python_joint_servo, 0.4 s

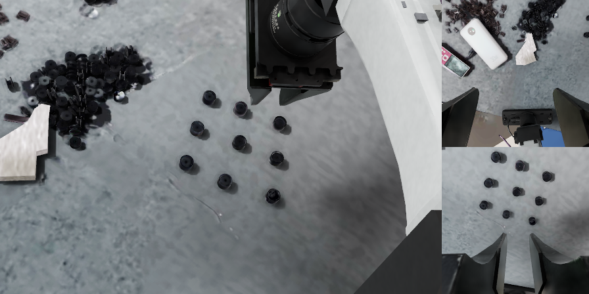R joints 19 106 95 -63 0 0, 357 -57 143, 26 8 -96, 32 -95 1, 27. L joints 10 86 110 -86 6 10, 282 221 304, 47 -1 -88, -3 -100 0, 87. Camera -1 19 677, 46 -7 -89, 25 -94 21
right.servo_j([0.332, 1.849, 1.661, -1.107, 0.007, 0.003])
right.gripper.move(0.027)
left.servo_j([0.179, 1.503, 1.913, -1.502, 0.098, 0.183])
left.gripper.move(0.087)

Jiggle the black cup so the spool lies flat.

right.servo_j([0.329, 1.877, 1.695, -1.116, -0.005, -0.005])
